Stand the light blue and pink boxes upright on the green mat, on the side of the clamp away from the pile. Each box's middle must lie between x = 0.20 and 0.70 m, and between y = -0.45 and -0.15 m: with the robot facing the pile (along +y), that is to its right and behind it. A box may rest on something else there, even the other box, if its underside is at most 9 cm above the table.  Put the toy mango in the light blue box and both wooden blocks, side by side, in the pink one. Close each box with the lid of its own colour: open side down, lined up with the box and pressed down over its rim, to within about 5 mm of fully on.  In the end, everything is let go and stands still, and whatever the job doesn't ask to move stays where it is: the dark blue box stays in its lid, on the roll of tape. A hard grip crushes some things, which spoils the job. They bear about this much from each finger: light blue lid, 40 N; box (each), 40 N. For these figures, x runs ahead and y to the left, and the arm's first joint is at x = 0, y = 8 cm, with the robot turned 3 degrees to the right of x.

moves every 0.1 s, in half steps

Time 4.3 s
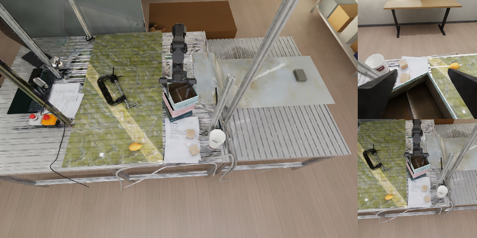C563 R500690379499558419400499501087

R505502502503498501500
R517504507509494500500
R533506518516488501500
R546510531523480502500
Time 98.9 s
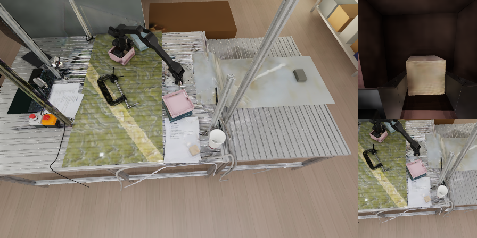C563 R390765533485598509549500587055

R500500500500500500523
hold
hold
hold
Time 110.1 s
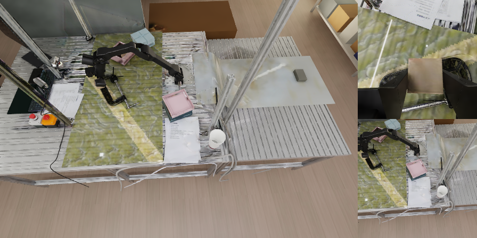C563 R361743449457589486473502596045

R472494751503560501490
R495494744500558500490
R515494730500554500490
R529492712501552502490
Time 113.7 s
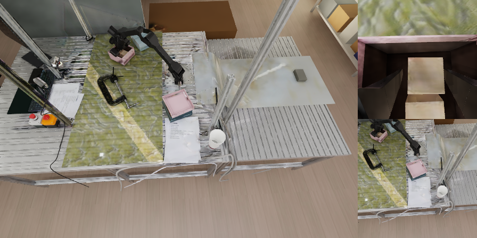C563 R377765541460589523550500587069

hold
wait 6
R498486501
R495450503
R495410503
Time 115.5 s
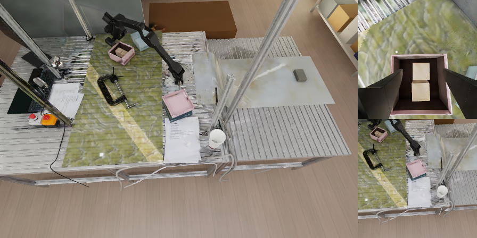C563 R376740541460589523550500587069

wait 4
R499500494
R493496477502494499500
R485496450501488497500
R478492422498482496500
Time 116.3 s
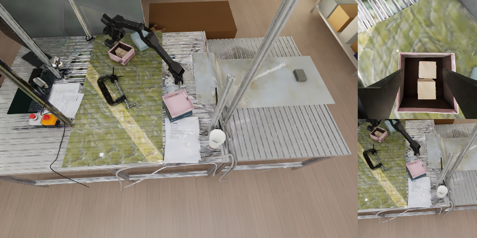C563 R374740534460589521545500589069

R475490397498478496500
R475486374500474496500
R477486351499468494500
R485484330498464492500
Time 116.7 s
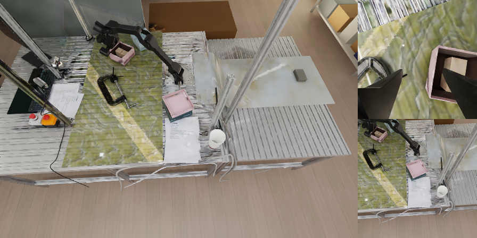C563 R369737508460591512527499596069

R498484315500460491500
R512484303500456491500
R529482293501452493500
R549482288503450492500
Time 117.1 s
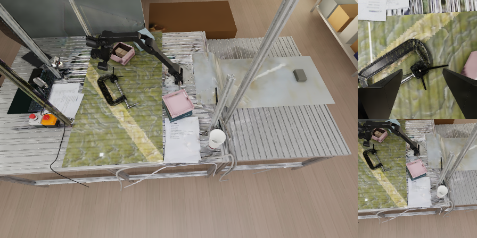C563 R373734468463593500496498600069

R571482288504448489500
R593482291504446489500
R617482300505444491500
R636482313505442491500
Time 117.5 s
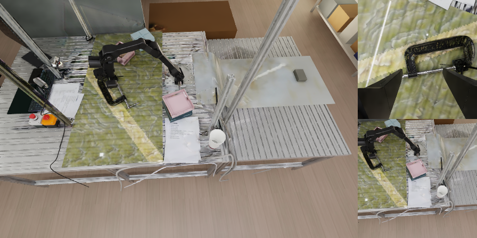C563 R392730426472595490458497591069

R654484331506442490500
R668484351507442492500
R678484372507442492500
R686486397508440494500
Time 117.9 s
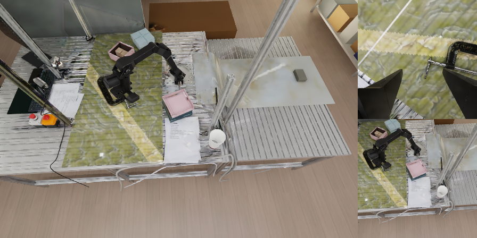C563 R426726397482597485425497566069

R689488423510440493500
R689490445511442495500
R687490468510444497500
R677492490510444497500
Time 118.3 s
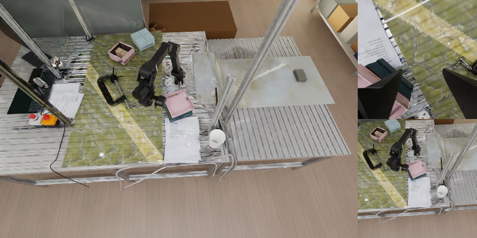C563 R464724387491599486405496531069

R665494505510446497500
R650494521510450497500
R636496534511452499500
R620498542509454500500
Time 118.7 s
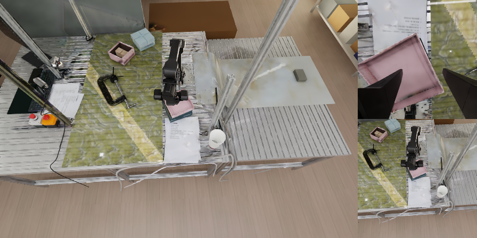C563 R493722391497600491400496495069

R605498547507456501500
R590498548507462501500
R576498548507466501500
R562500546505470502500
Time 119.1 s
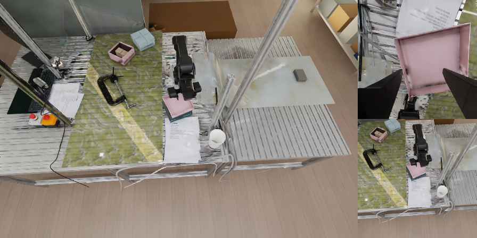C563 R511722401498600495405497469069

R549500541504474503500
R535500532503480501500
R525500524503486501500
R514500515502492499500
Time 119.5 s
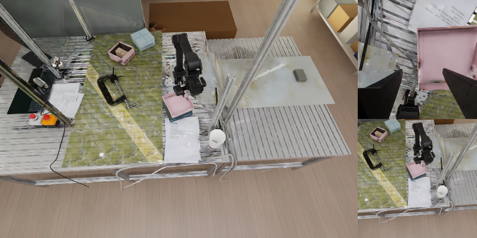C563 R517722406498600496410496457069

R505500506
hold
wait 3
R500516500
R502552499504496500500
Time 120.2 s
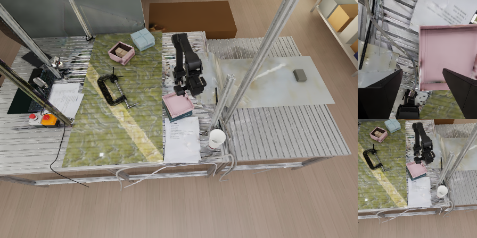C563 R517724407498600497410497456069

R500582500507494501500
R501572502504496500500
R499536503
R500508500
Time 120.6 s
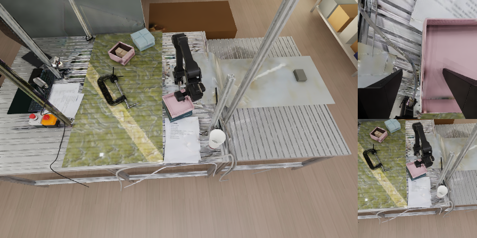C563 R517735407498600499411498454069

hold
hold
hold
hold
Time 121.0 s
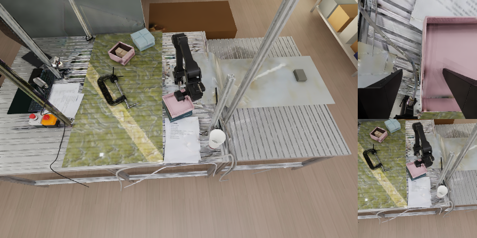C563 R517735407498600500411498454069

R500500500500500500460
R500500500500500500460
R500500500500500500460
R500500500500500500474
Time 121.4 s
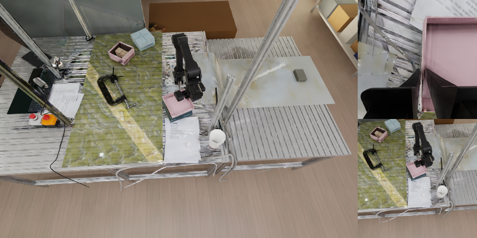C563 R517735407498600500411498454007

hold
hold
R500500500500500500505
R500500500500500500505
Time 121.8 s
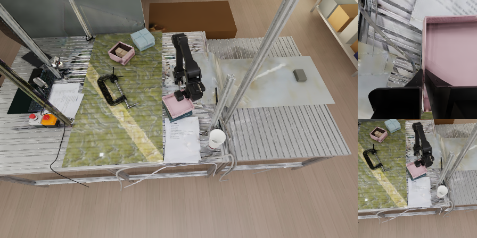C563 R517735407498600500411498454001

R500500500500500500505
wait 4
R502482499
R502448499
R502438499
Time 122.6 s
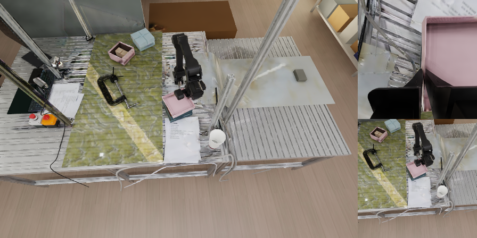C563 R518729407498600499411498454002

R499466503
R499494503
hold
hold
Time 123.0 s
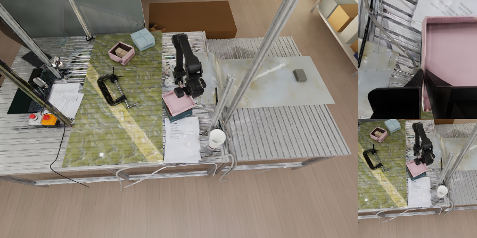C563 R517726407498600499411498454002

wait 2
R489498492497510499500
R458488472489538496500
R415474452480570494500
R382464448472590493500
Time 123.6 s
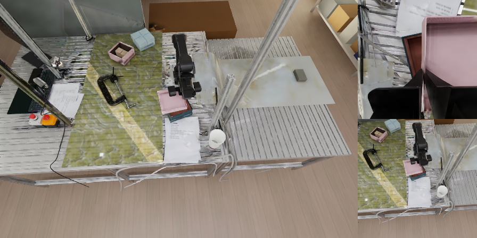C563 R506723401499600491401498485002

R369460459471594494500
R379464474475582494500
R419474488482554495500
R465488497492522497500
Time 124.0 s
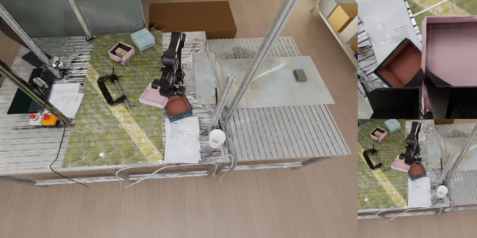C563 R486717396494597477406502534002

R495496498
hold
hold
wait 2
R496502500498504501500
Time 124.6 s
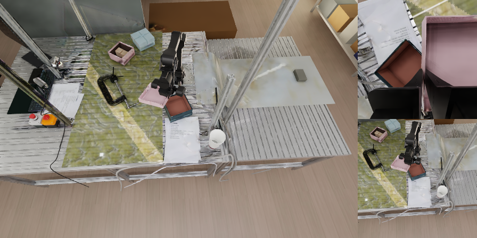C563 R486717396494597477406502534002

R484504499496510502500
R468506498494520501500
R452508497490530498500
R436512500488540497500
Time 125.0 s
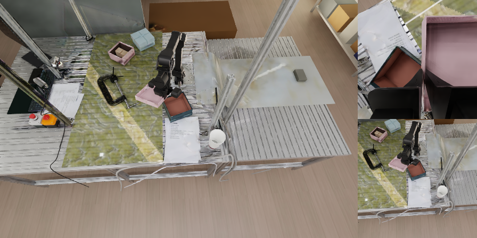C563 R479719396490596473413504549002

R421514502483548497500
R407516509479556499500
R396516519478564500500
R385516533475570499500
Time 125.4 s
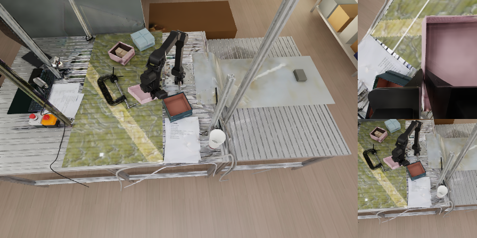C563 R459722399478592466439514578002

R378516547471574500500
R375516562470578501500
R373514578469580504500
R378514596465582506500
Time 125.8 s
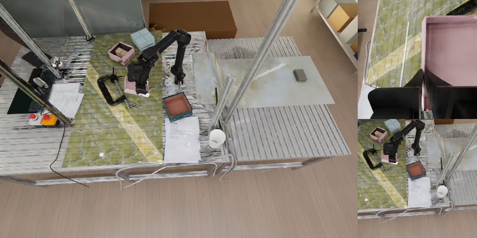C563 R434725412457584466488532594002

R385512615464584508500
R396510630463584511500
R409508643462582514500
R425506654461580516500
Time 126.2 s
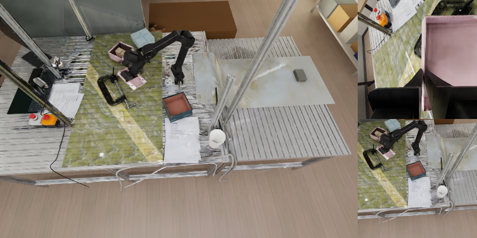C563 R415728439433571479535556575002

R444506660462578518500
R463504664466576521500
R483502663467572525500
R500500657470568525500
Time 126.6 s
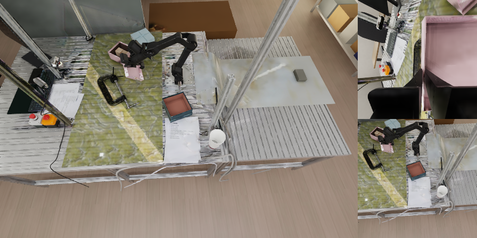C563 R408729472418557504555576534002

R515498646473564526500
R526498634475558527500
R535496623480552527500
R540496607483546526500
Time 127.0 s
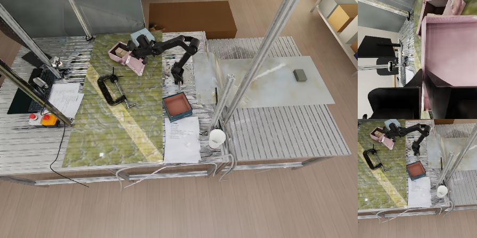C563 R414728498415544530546589500002

R541496591486540522500
R540498574487534519500
R534498557490526516500
R527498538493518512500
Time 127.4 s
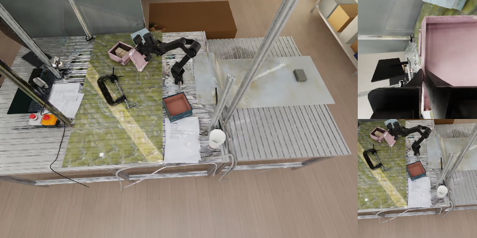C563 R422728512419536546533593485002

R516498524497512508500
R506498508
hold
hold
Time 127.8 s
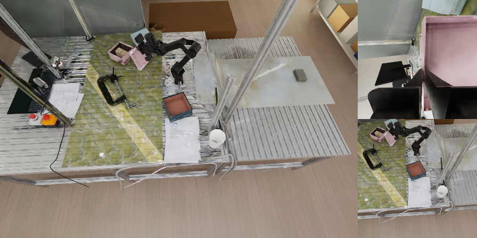C563 R423728514419534548530594483002

hold
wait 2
R499504498509498514500
R500508500515500526500
R501512497516500528500
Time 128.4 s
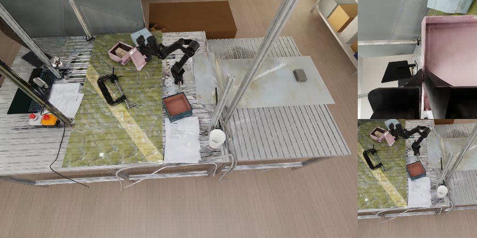C563 R423729514416522550519598489002

R502508499514500524500
R502510499511500519500
R502508499507500514500
R502510499505500511500
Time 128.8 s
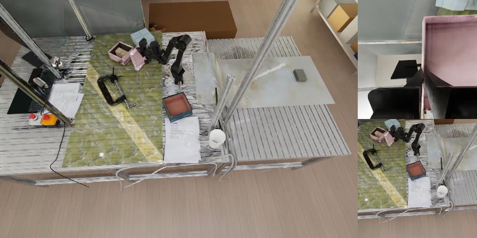C563 R423730514414508551507600496002

R500510500506500508500
R500508500506500508500
R500508500504500509500
R502510499
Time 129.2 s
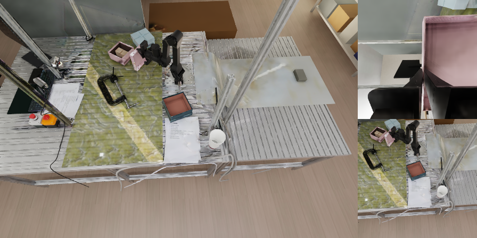C563 R423732514414501551500600500002

R502510499
R500512500
R500512500
R500510500
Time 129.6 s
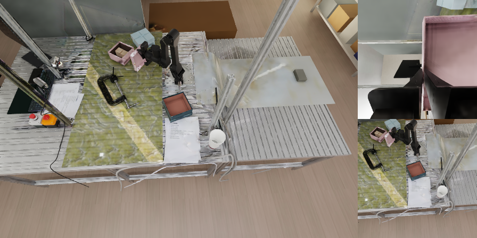C563 R423734514414500551500600500002

R500506500
hold
hold
hold
R500502500500500500540
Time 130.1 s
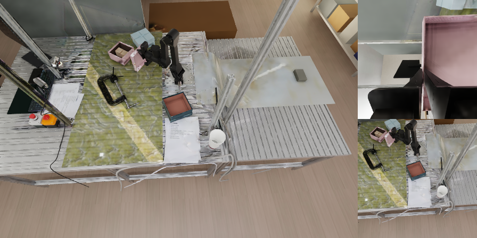C563 R423734514414501551501600500009

R500502500500500500540
R500500500500500500536
R500500500500500500515
hold
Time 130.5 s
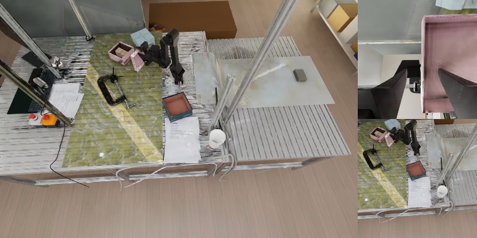C563 R423734514414501551501600500053

hold
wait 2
R504500500491500486500
R508502498484500472500
R512508497480500463500
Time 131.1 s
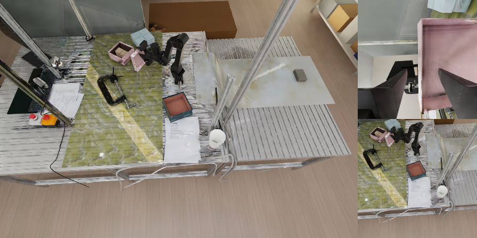C563 R424735514415516551514599492053

R513504496481500465500
R512496501482500467500
R512500506480500463500
R508498512479500466500
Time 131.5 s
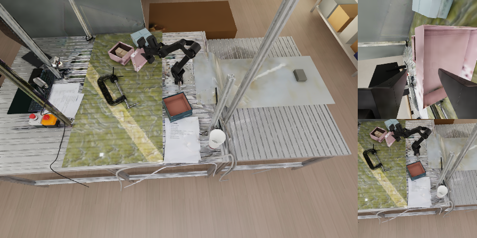C563 R427735514423543547537590478053

R507498514479500466500
R508498516481500465500
R508498516481498465500
R510498515481500465500
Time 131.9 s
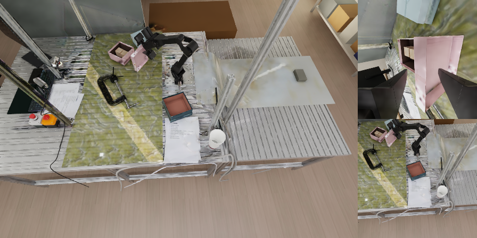C563 R428734517435566539557575467053

R507498514481500465500
R507500514481500465500
R506500517483500468500
R504502513487500477500
